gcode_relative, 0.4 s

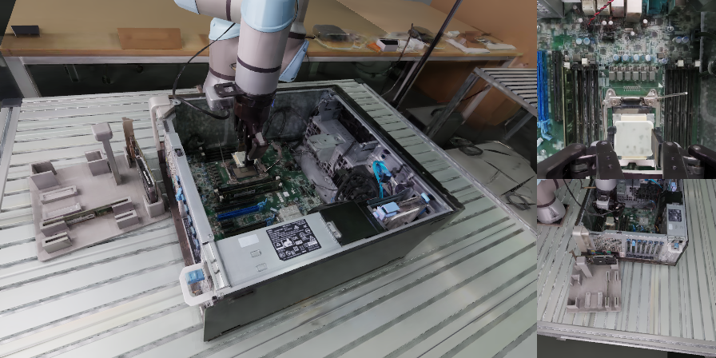R 333 -70 75, -1 1 -100, -100 1 1, 40. Camera 744 -279 491, -57 40 -72, 40 90 18

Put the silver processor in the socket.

G91 G1 X-0.2 Y-0.3 Z-0.4 A0.0 B0.0 C0.0 S0.2
